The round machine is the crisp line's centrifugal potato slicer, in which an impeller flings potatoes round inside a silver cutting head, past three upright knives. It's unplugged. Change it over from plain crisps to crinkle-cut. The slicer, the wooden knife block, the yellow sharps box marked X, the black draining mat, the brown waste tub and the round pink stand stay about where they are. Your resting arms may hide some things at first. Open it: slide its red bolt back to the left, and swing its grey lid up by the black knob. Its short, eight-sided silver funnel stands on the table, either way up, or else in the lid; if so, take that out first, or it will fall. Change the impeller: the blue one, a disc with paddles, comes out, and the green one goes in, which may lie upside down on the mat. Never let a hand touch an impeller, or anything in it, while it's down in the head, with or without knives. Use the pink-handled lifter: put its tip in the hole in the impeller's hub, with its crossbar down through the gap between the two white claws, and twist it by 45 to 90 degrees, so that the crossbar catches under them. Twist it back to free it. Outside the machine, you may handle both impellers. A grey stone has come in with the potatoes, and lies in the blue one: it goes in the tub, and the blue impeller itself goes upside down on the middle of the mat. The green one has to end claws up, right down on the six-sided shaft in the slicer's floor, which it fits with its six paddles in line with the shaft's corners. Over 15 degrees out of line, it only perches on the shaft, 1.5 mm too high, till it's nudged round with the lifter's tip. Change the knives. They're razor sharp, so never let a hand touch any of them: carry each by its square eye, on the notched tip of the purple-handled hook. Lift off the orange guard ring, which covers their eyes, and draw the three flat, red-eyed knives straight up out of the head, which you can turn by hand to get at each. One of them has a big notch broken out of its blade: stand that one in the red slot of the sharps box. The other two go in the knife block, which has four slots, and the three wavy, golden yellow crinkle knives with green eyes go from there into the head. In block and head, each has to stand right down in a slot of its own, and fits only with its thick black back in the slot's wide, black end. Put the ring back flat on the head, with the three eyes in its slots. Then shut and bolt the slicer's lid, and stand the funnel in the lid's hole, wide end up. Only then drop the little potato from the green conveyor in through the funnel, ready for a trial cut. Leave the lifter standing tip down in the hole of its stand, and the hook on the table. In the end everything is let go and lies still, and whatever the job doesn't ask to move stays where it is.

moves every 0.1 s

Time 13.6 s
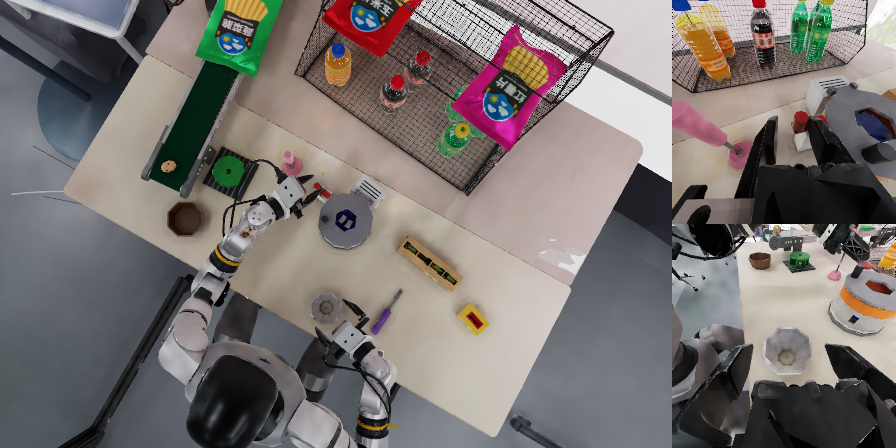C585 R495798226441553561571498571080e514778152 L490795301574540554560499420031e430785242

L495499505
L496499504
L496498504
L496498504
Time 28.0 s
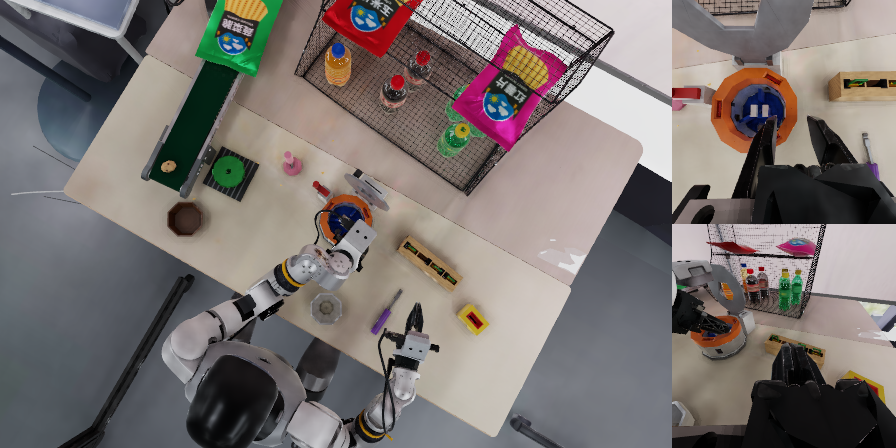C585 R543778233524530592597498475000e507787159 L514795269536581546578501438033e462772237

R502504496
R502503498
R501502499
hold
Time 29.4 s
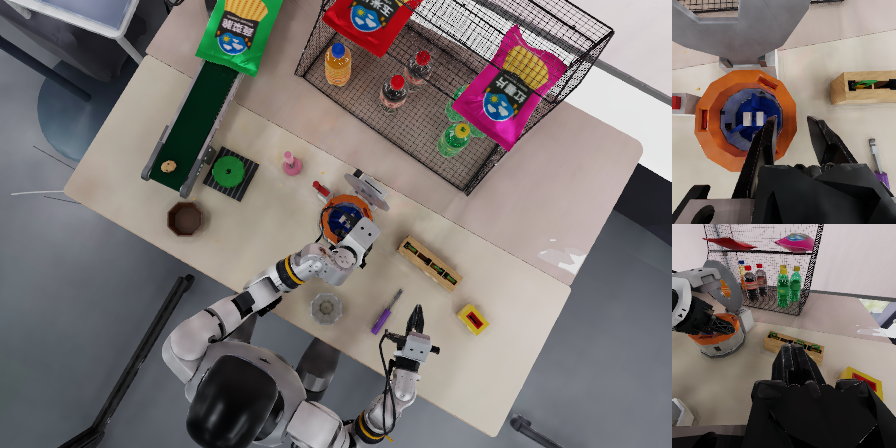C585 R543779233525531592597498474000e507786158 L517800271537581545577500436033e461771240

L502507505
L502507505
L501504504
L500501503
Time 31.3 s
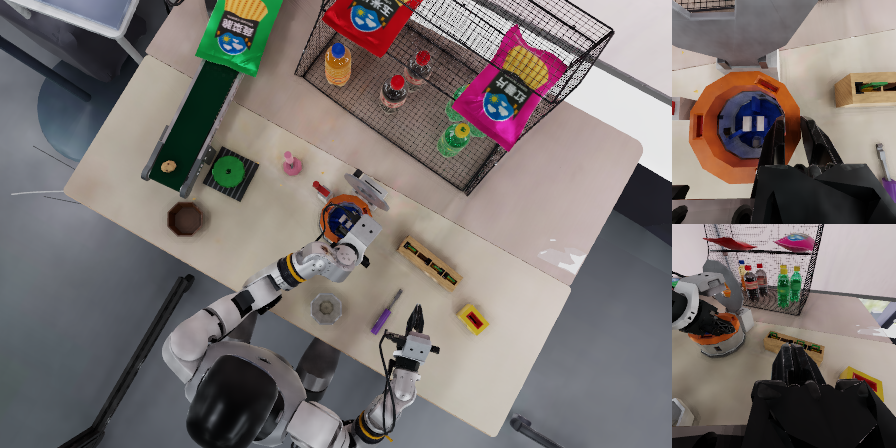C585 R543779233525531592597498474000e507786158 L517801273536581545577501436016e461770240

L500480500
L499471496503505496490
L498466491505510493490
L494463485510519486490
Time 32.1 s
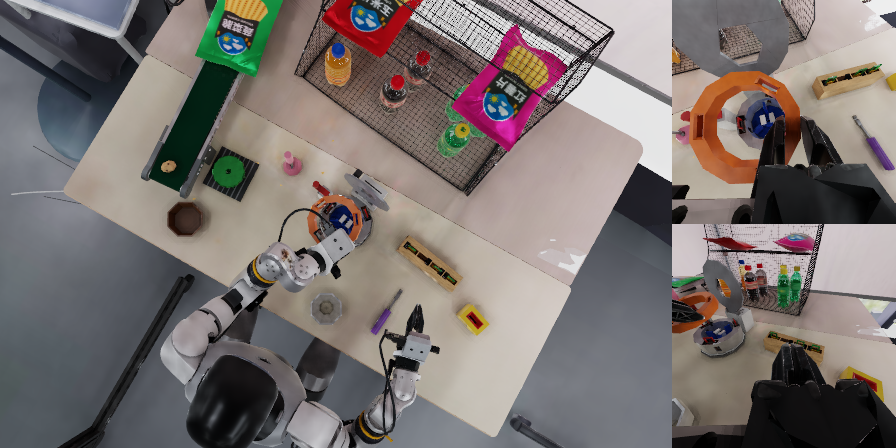C585 R543779233525531592597498474000e507786158 L506786268561565545559502419016e449779241

L445517493499497503490
L444524489494494505490
L441525492494491506490
L444526488493492506490
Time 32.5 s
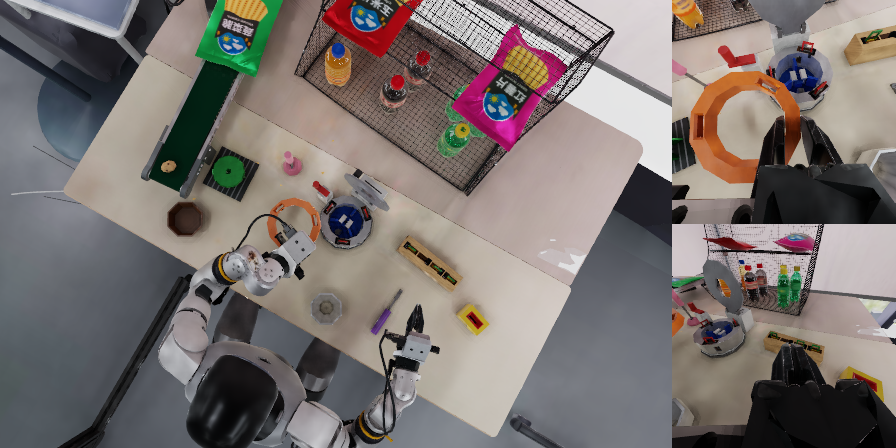C585 R543779233525531592597498474000e507786158 L484796267551572548565505424016e427783243

L442526491493491506490e429485500
L439524498494489507490e426475500
L440525496493489507490
L459522491492491502490
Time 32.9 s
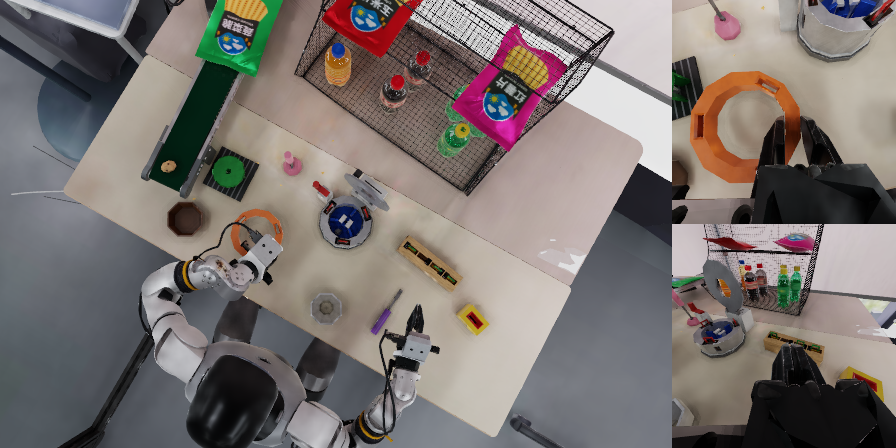C585 R543779233525531592597498474000e507786158 L462807264537581546573506432016e405779240

L464513503498491503490
L481504505501495501490
L489501505501497501490e491494497
L496499504
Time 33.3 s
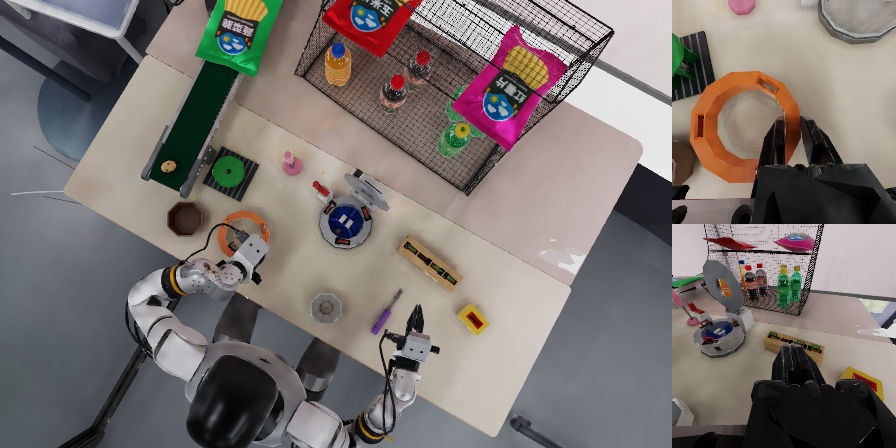C585 R543779233525531592597498474000e507786158 L456809264534582547576506435016e400778236

L495500503
L497500501
L496500502
L497500502
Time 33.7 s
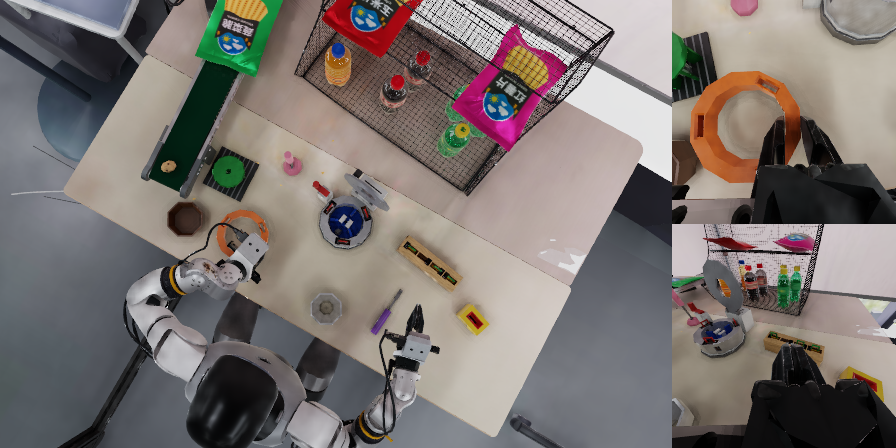C585 R543779233525531592597498474000e507786158 L456809265533582547576506435016e399777236

L497501501
L498501500
hold
hold
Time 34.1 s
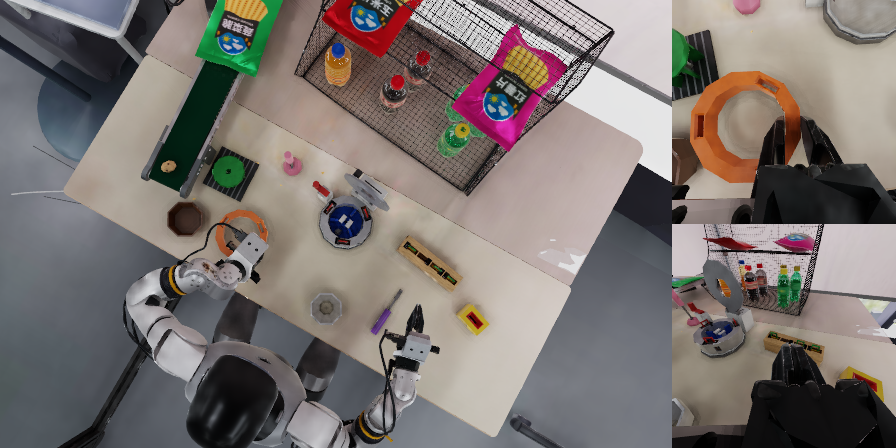C585 R543779233525531592597498474000e507786158 L455809265533582547577506436016e399777236

hold
L500505500500500499490
L500509499499500498490
L500511500499501498490
L500506501
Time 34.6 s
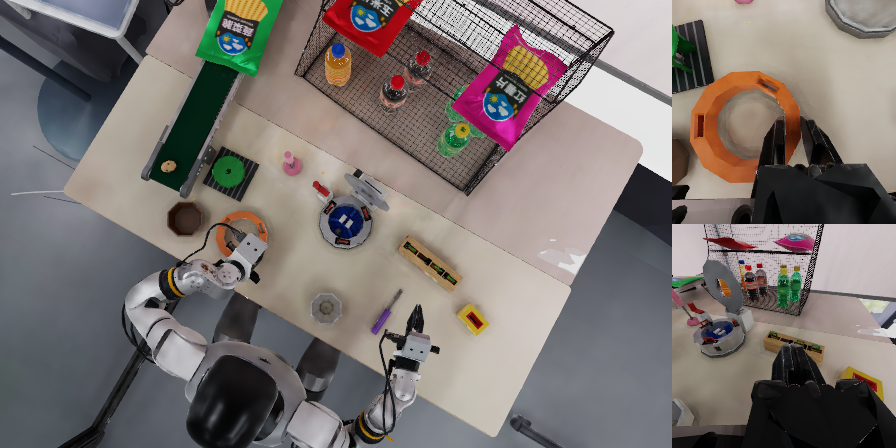C585 R543779233525531592597498474000e507786158 L455812264534582546577504436016e398778234

L501506501
L501507499499501499490
L500509499
L500509498498501498490
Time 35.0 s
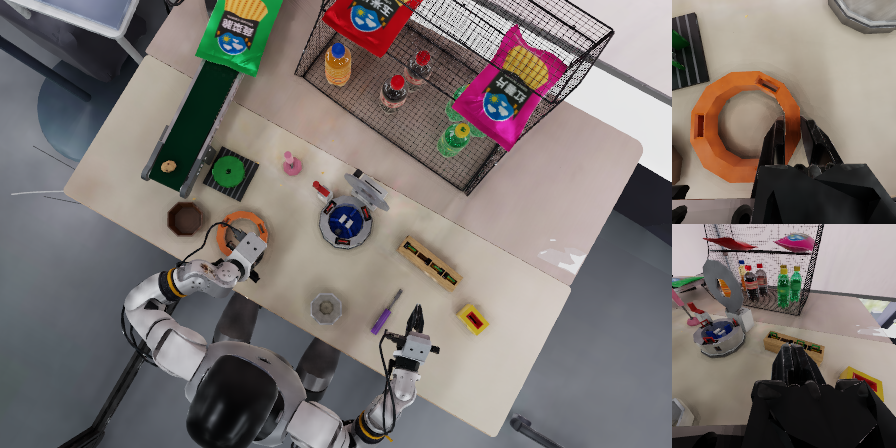C585 R543779233525531592597498474000e507786158 L455814265535582545576503435016e398778233

L501507499
L502504499
L502501500
L502501498
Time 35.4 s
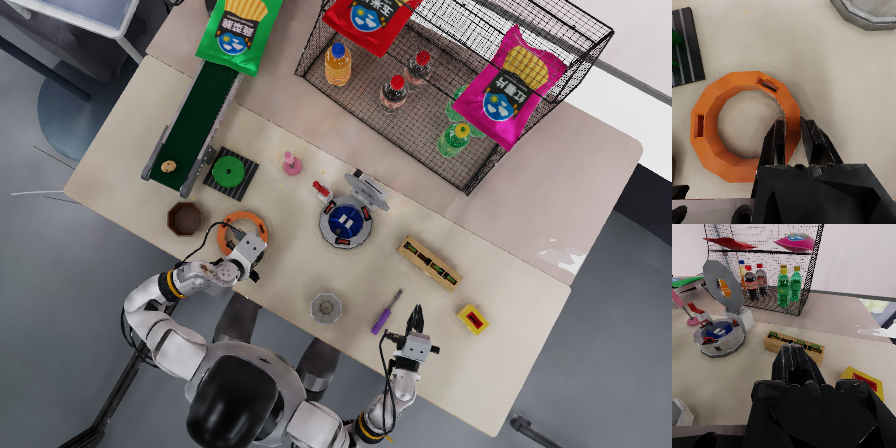C585 R543779233525531592597498474000e507786158 L455815265536582544576502435016e398778232

L501501498
L501501498
L501501498
L501501498
L501501498
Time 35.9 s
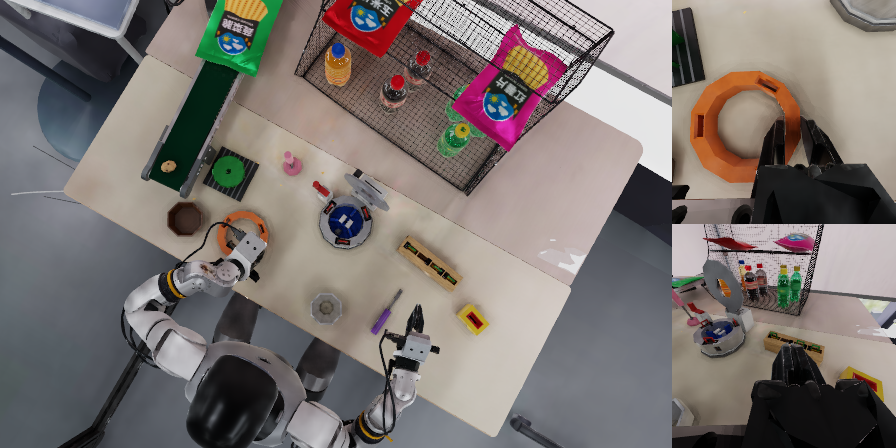C585 R543779233525531592597498474000e507786158 L455815265536582545576501436016e398779232

L501501498
L501501498
hold
L500500499500501500517
L500500499500501500517
L500500500500500501514
L499499502
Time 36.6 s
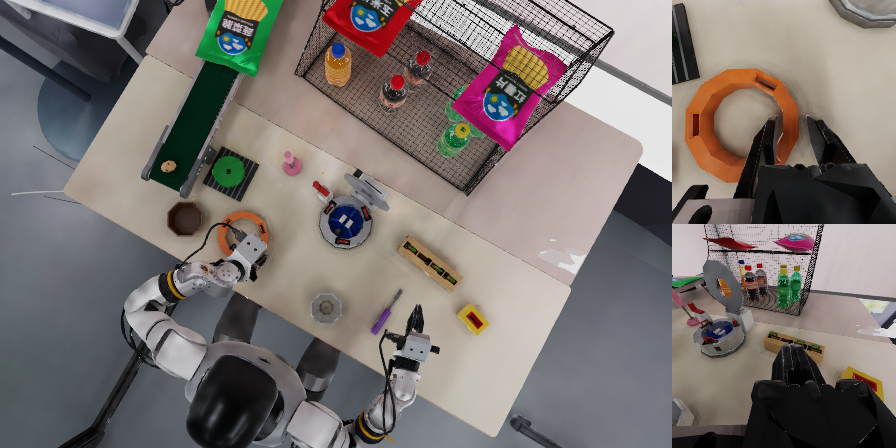C585 R543779233525531592597498474000e507786158 L455816264537582543576501435032e398779232

L500499502
hold
hold
L498495498
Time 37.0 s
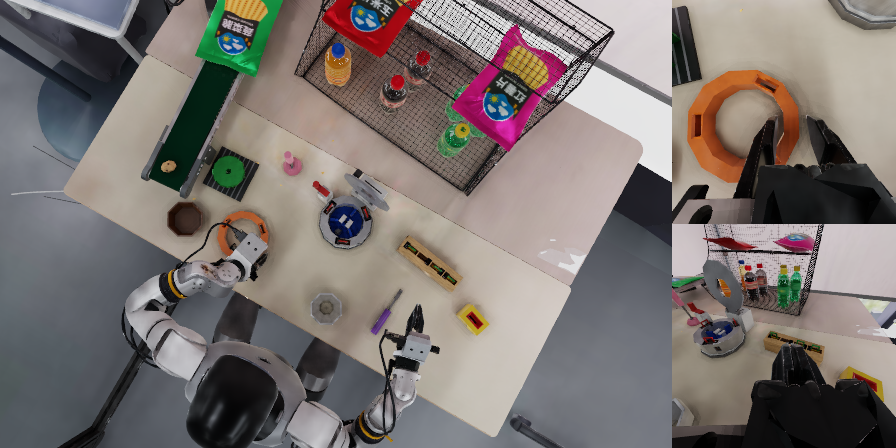C585 R543779233525531592597498474000e507786158 L455815264536582544576501435032e398778232

L496491496
L495476497502501498500
L494465499503502497500
L497471521512505490519
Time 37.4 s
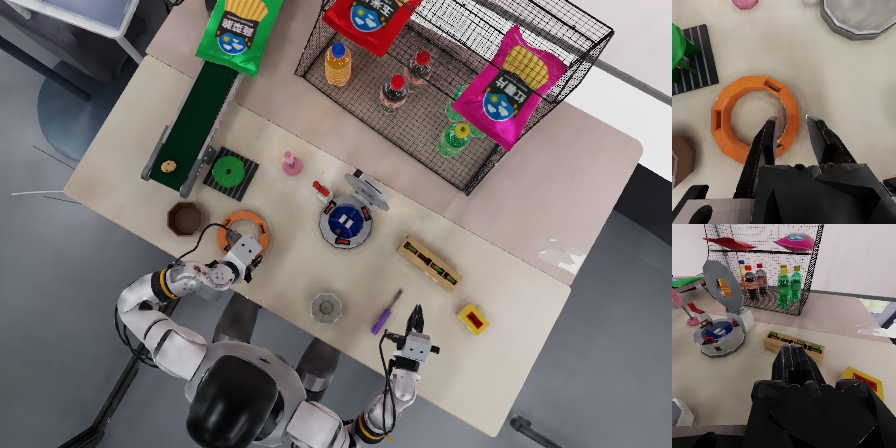C585 R543779233525531592597498474000e507786158 L454808264540580545574501433036e395776232

L502483542519507482519
L496492557522498485519
L491492558520489490510
L490494545511476494509
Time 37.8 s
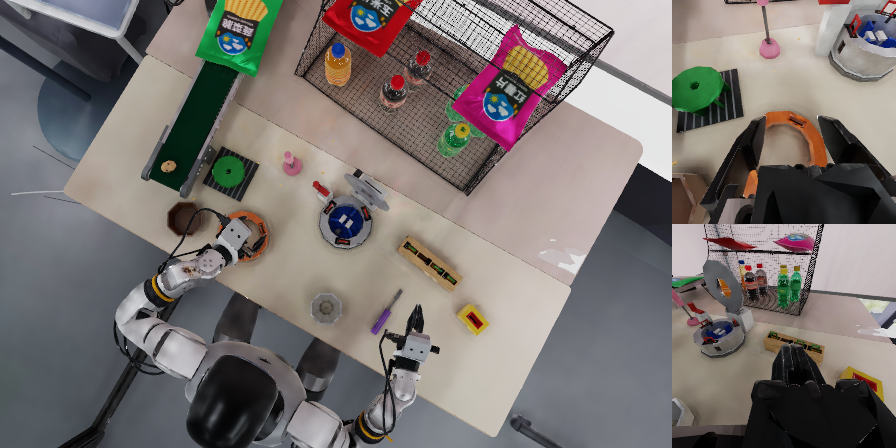C585 R543779233525531592597498474000e507786158 L453805279549563561578500437059e395778227

L487497535504467497500
L485500528498462499506
L482501525496462500500
L482503523495461500506
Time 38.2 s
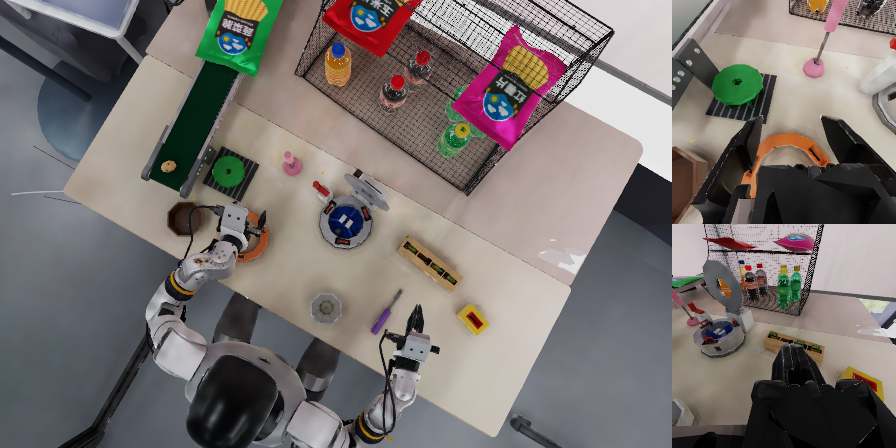C585 R543779233525531592597498474000e507786158 L449804290520561576597498476067e407787229

L482503523495461501500
L483503523495460500506
L482503523495460500500
L481502522496459501506
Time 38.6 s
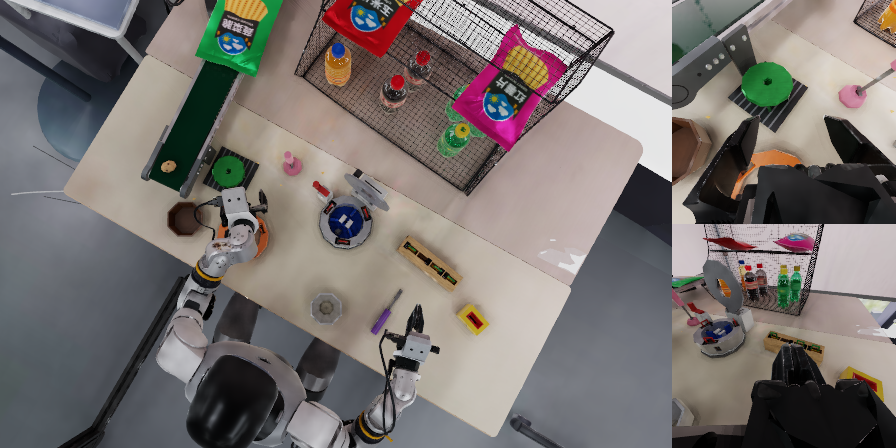C585 R543779233525531592597498474000e507786158 L445805298486566574597496522074e423789234

L481501522496459501500
L482501522496459501506e546485520
L483501522496460501500e545478523
L484502516496467502500
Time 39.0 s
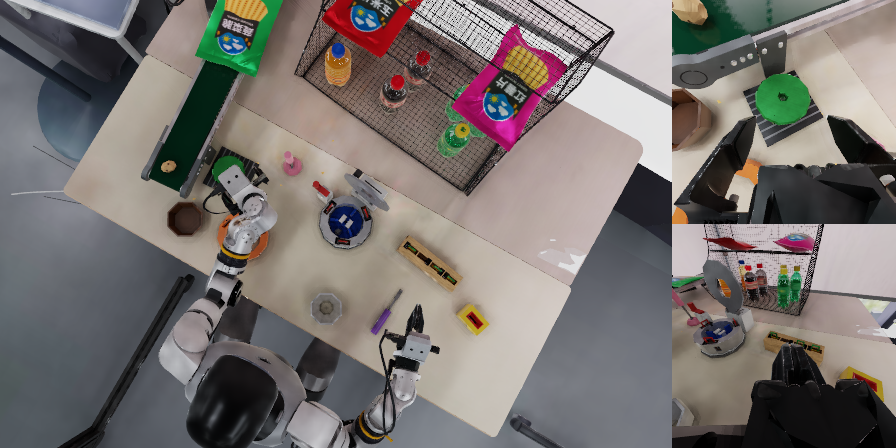C585 R543779233525531592597498474000e507786158 L440805306456571555577498564080e438784241

L484501512498474503500
L492501506499486502500
L498497504501494502500
L501494503
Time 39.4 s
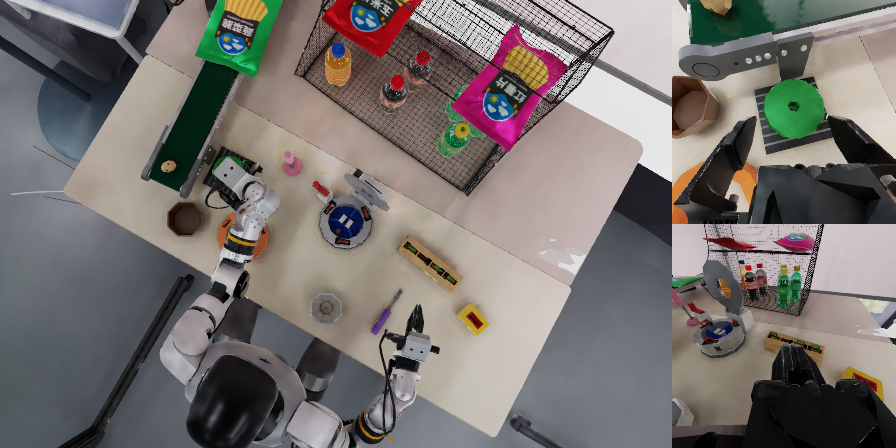C585 R543779233525531592597498474000e507786158 L436808307446572543564502577080e442780245

L502491504503501501500
L503491504503501501500
L503491505503501501500
L502493504503501501500
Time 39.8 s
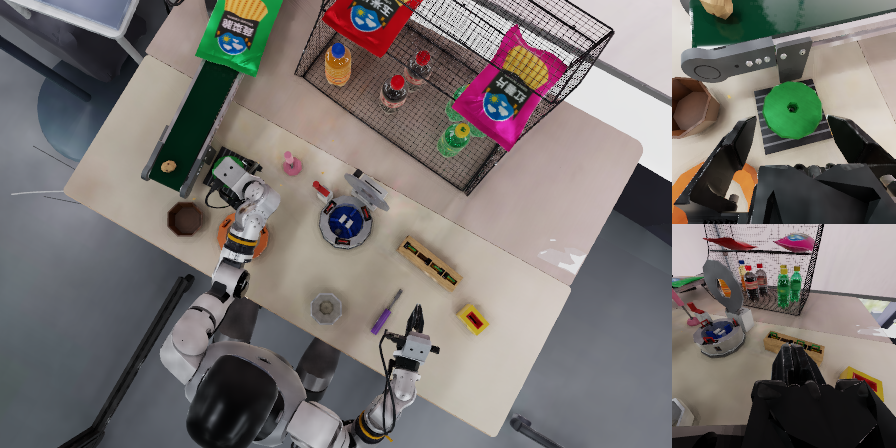C585 R543779233525531592597498474000e507786158 L437806307446572544564501577080e442779246

L501495502
L501497501
hold
hold
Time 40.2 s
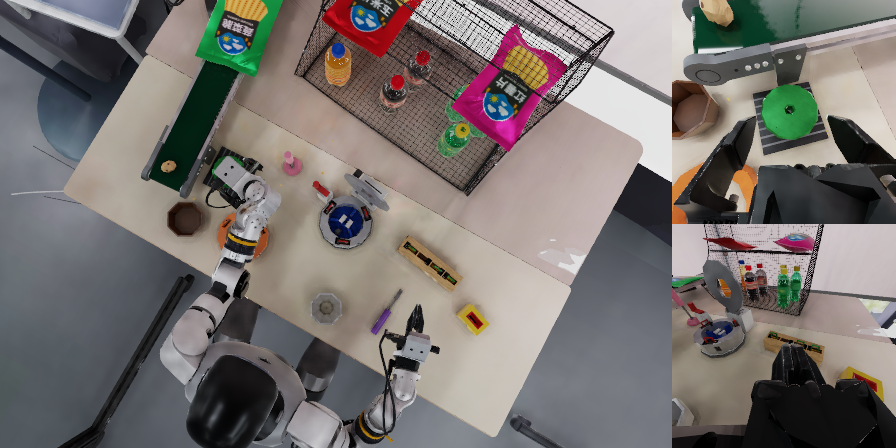C585 R543779233525531592597498474000e507786158 L437805308446570546564500577080e441780246

hold
L496505502499504500500
L493508504499508500500
L494510505499510500500
L497508505500509499500
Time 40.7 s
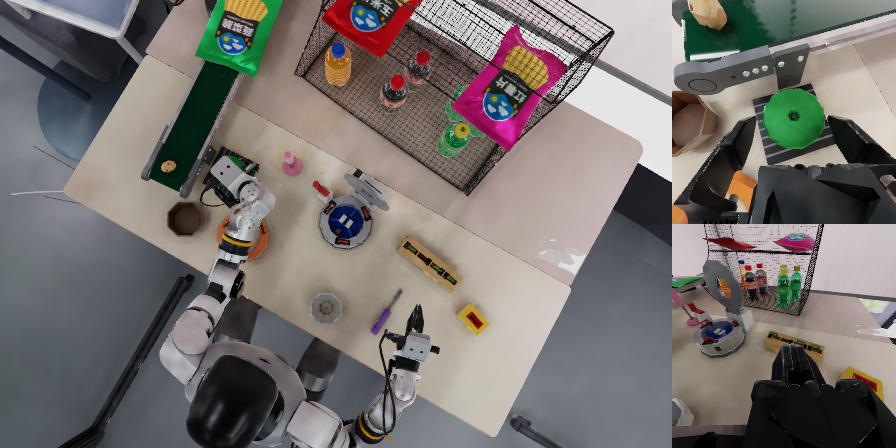C585 R543779233525531592597498474000e507786158 L434808309448570549569501572080e439781245

L498507505500505499500
L498506504e503501498
L497507504e505500499
L495506504
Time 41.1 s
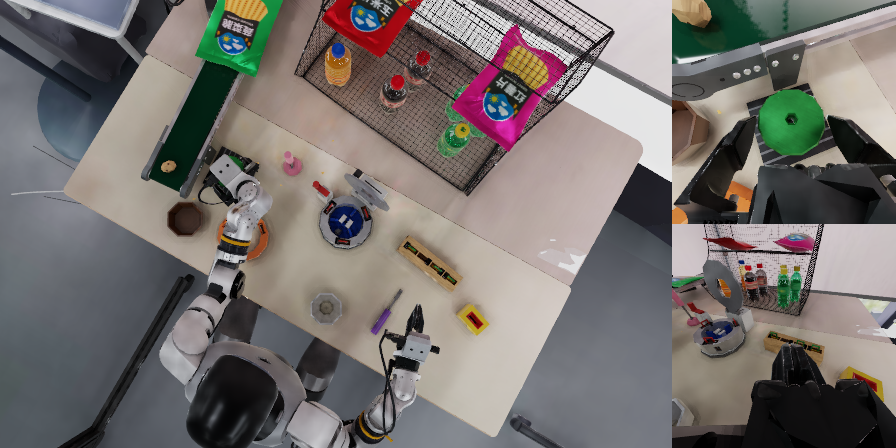C585 R543779233525531592597498474000e507786158 L433810311450570551572500570080e439781245

L495506503
L499504502
L499501502
hold
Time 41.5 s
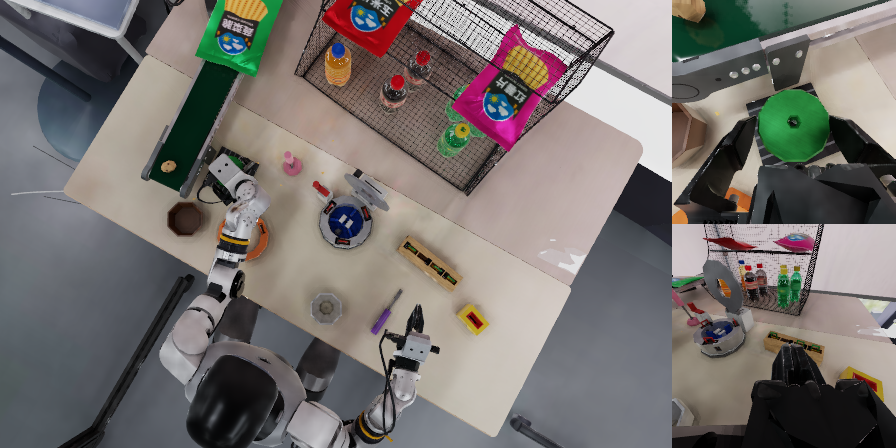C585 R543779233525531592597498474000e507786158 L433811311450571550572501570080e439781245

hold
L500499501500501500460
L500499501500500500460
L500499501500500500460
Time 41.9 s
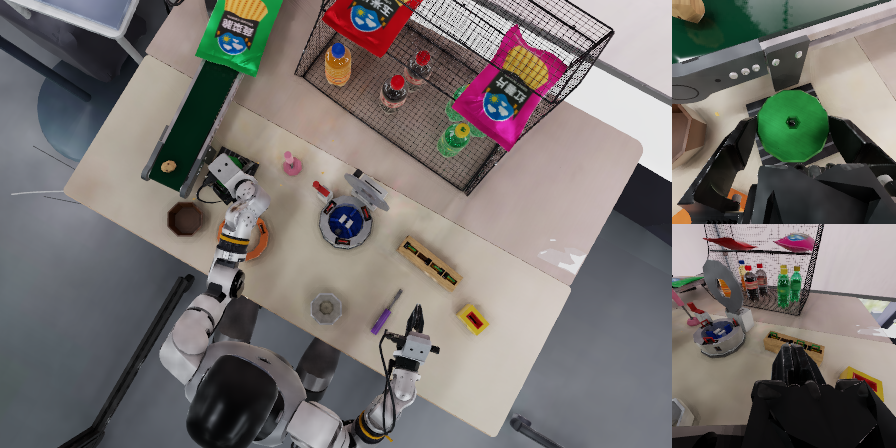C585 R543779233525531592597498474000e507786158 L433811311450571550572501569077e439781245

L500499500500500499460
L500499500501500500460
hold
hold
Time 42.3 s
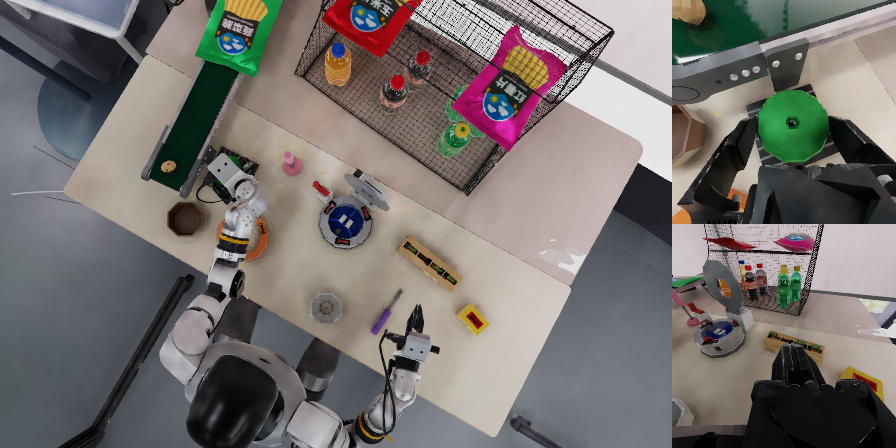C585 R543779233525531592597498474000e507786158 L433811311450571551572500570077e439781245

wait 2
L500488500
L500476500
L501479499
L500488500
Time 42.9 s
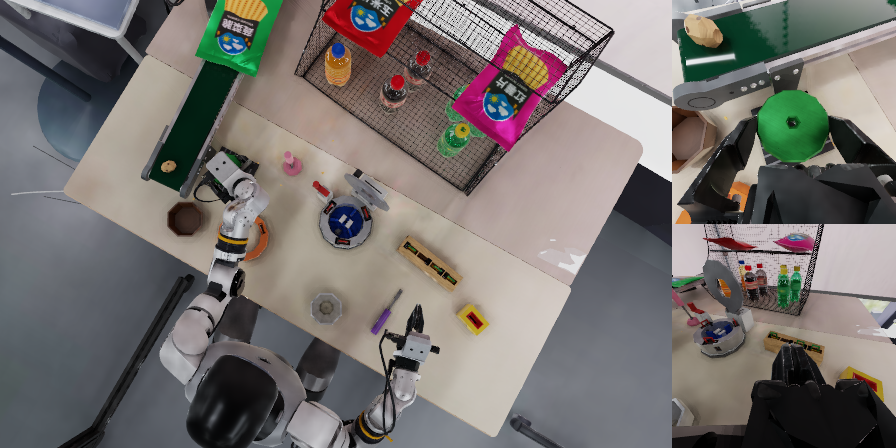C585 R543779233525531592597498474000e507786158 L433805311450570551572501569077e439780246

L500497500
hold
hold
hold
hold
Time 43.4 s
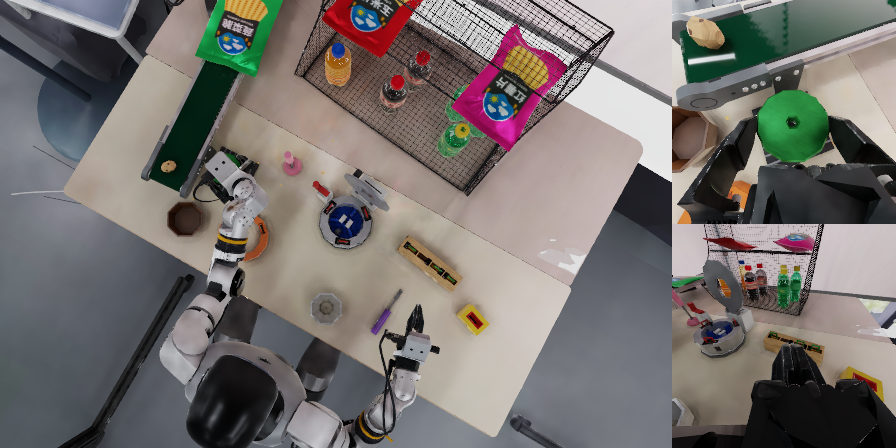C585 R543779233525531592597498474000e507786158 L432805311450570551572500569077e439780246

hold
L501500501500501499490e500499501
L503501502501502498490e498501499
L505504504503505496490e497503498
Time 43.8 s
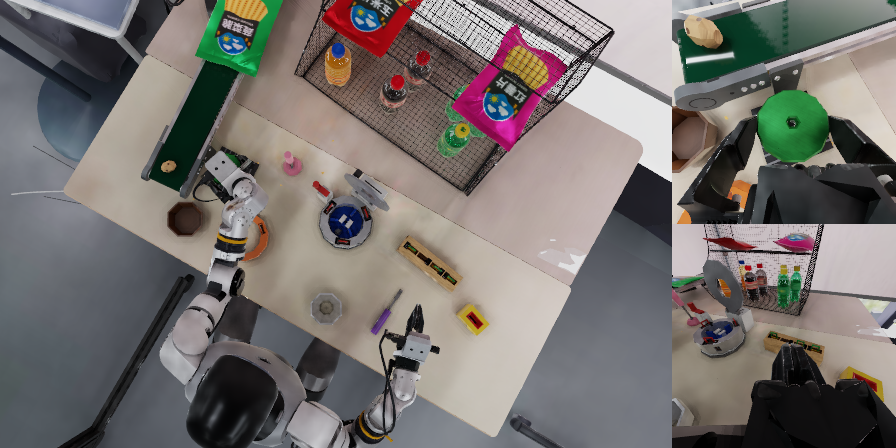C585 R543779233525531592597498474000e507786158 L433805312452571552573499569077e439780246

L508506506505508495490e494506495
L512509506506511493490e493509492
L517510506507513491490e491510491
L521510506509515489490e490511489
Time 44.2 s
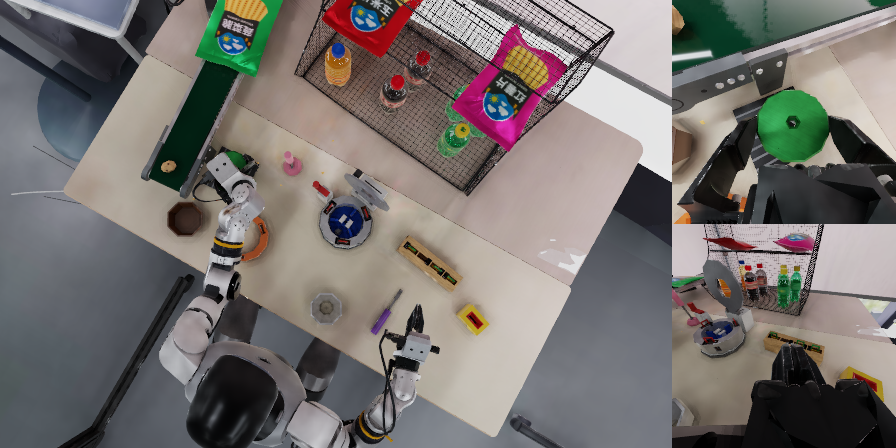C585 R543779233525531592597498474000e507786158 L437808314465570562580488558077e436783243

L526509505511518487490e488512487
L529507503512520485490e486513485
L535504499512522483490e485513483
L541506492510524482490e485513481
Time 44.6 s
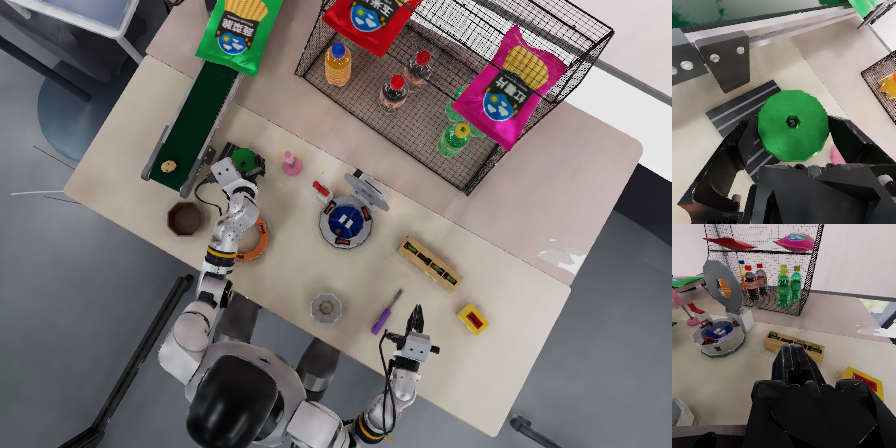C585 R543779233525531592597498474000e507786158 L445808316492562578587466536077e431787238

L545506483509526480490e485513478
L547505475508528479490e484513475
L548502468508529478490e483512474
L547498461508529477490e483510473
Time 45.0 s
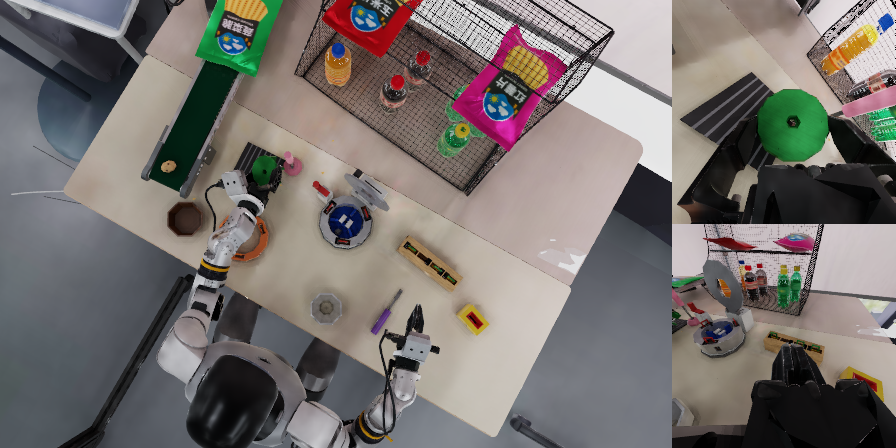C585 R543779233525531592597498474000e507786158 L460806310531547583582442503077e425791231

L545492454507528476490e483508472
L541485450507527474490e483507472
L536477447507526473490e483504473
L530466447509524471490e484502474
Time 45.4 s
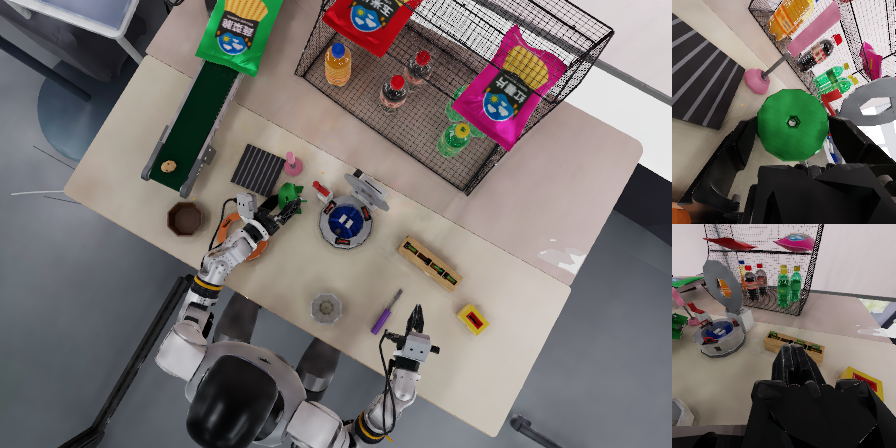C585 R543779233525531592597498474000e507786158 L474802292567527569558423473077e419793222

L523461446508522470490e484501474
L517459446507521470490e485499475
L510458447506519471490e486498476
L504459450505517472490e487497476
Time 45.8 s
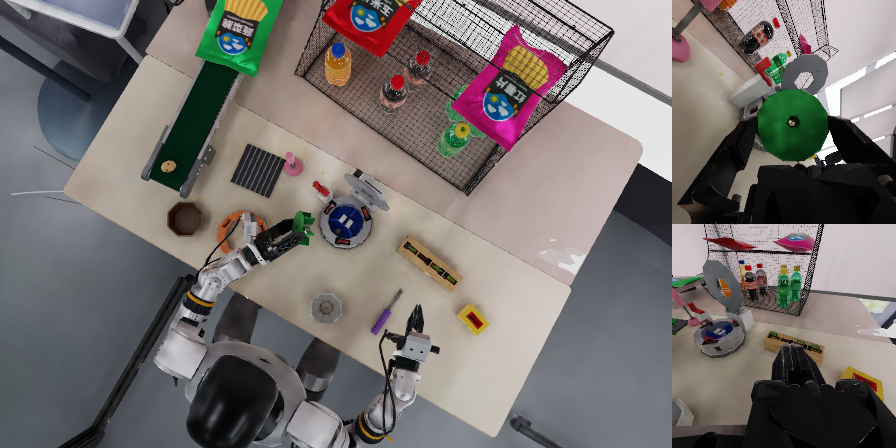C585 R543779233525531592597498474000e507786158 L481790274586496550522413456077e414793214

L499460454504514474490e489496477
L495462459503512475490e490496479
L492465464502510477490e491496481
L490470469501508480490e492496483
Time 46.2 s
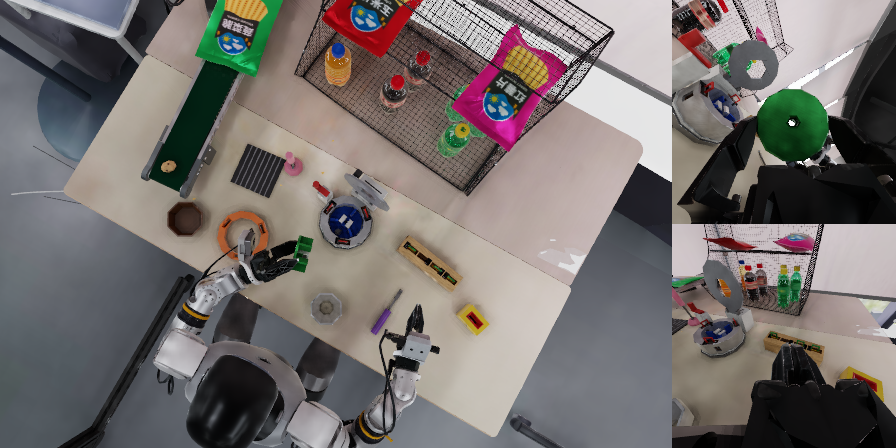C585 R543779233525531592597498474000e507786158 L480777260589471536491413451077e411792208

L490476476500506484490e493496485
L490482482500504487490e495496488
L492488489499502491490e497497491
L494494495499500495490e498498493
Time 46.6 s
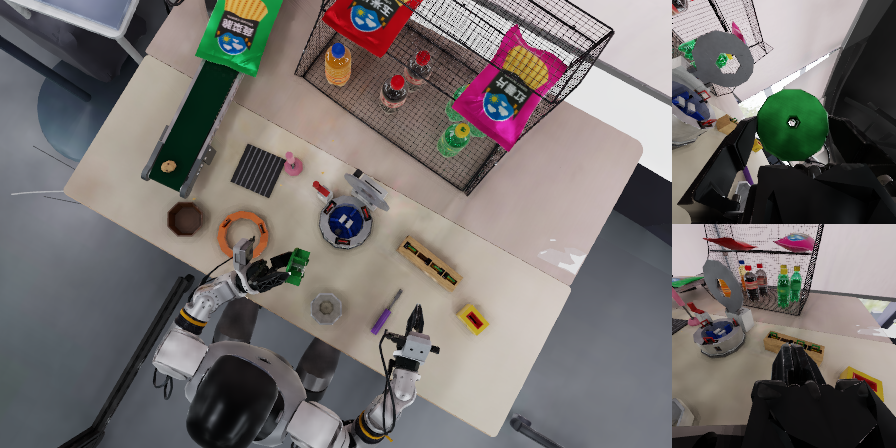C585 R543779233525531592597498474000e507786158 L479771254586459530477416450077e409791205

L495497499498499497490
L495500500498499498490
L495500500498499498490
L496501500
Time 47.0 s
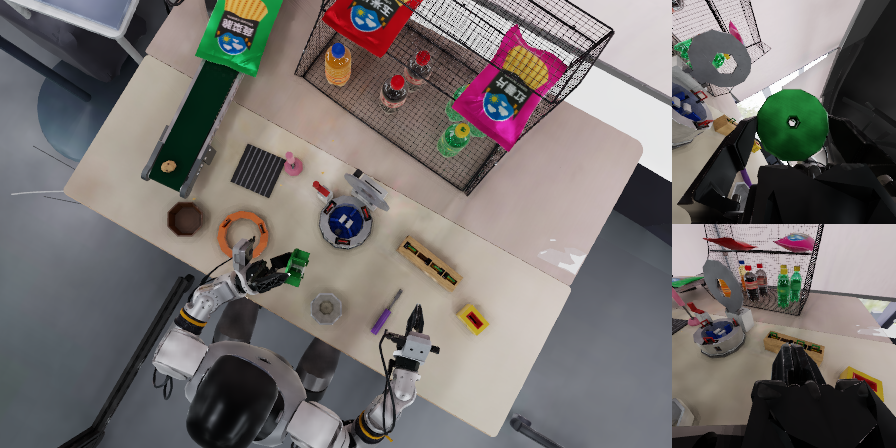C585 R543779233525531592597498474000e507786158 L479771254586458529476416451077e409791205

L496501500498498499490
L497500501
L498499501
hold
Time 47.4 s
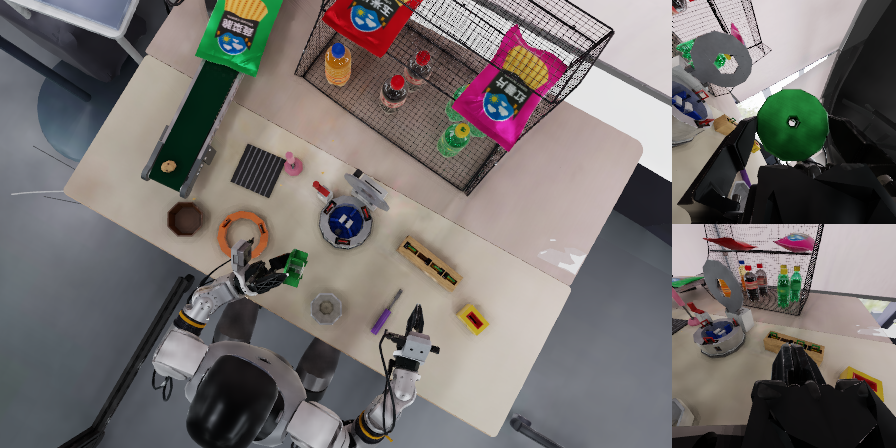C585 R543779233525531592597498474000e507786158 L478771254586458531476416451077e409791204

hold
hold
L511495504
L522489508
L529485509
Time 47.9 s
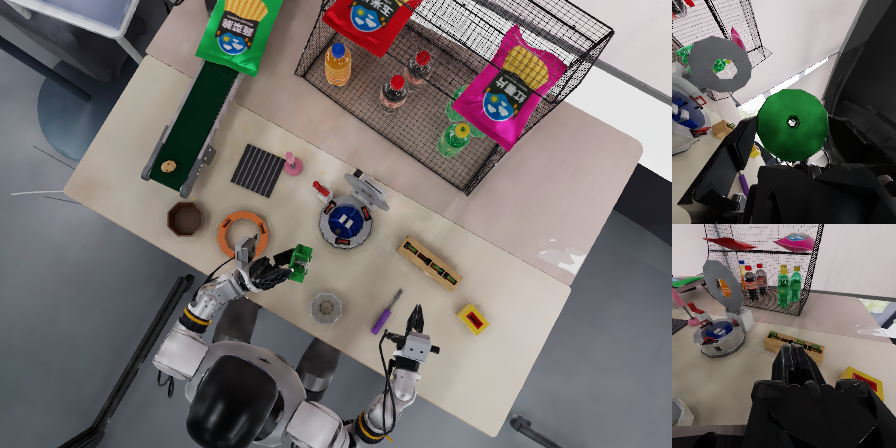C585 R543779233525531592597498474000e507786158 L482768256585458532477416450077e412792207

L527488507
L522492505
L514498503
L512498502
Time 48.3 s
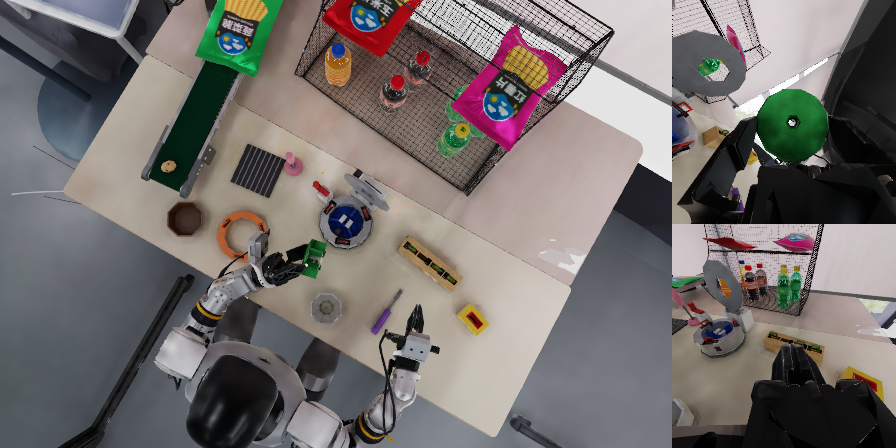C585 R543779233525531592597498474000e507786158 L488765258585458532477416451077e418794211

L512497502
L513496502
L512497502
L511498502
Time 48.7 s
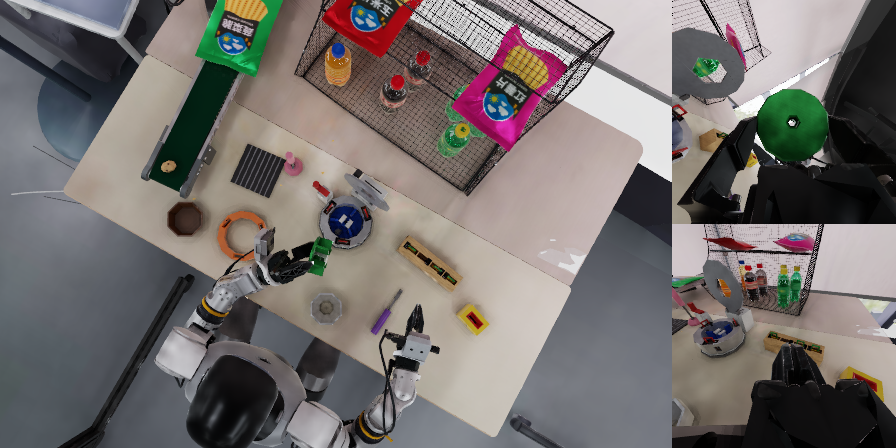C585 R543779233525531592597498474000e507786158 L491763260585458532477416451077e420794213

L510497502
L510497501
L509497501
L507499500
